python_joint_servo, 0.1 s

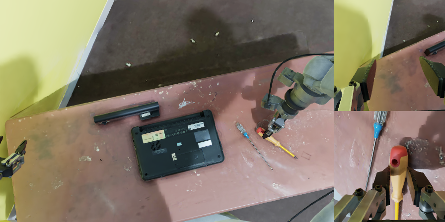R joints 17 40 -118 67 78 -19 -45, 292 -355 20, -32 32 -89, 62 -64 -45, 23. L joints 58 19 28 -127 -80 -13 -10, 356 340 270, 66 -24 -71, -34 -94 0, 56. Camera 130 -7 1238, 23 -4 -97, -18 -98 0
right.servo_j([0.291, 0.704, -2.053, 1.177, 1.362, -0.336, -0.789])
right.gripper.move(0.023)
left.servo_j([1.021, 0.331, 0.485, -2.224, -1.403, -0.219, -0.168])
left.gripper.move(0.056)

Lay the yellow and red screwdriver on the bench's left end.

right.servo_j([0.351, 0.673, -2.067, 1.232, 1.343, -0.366, -0.788])
right.gripper.move(0.000)
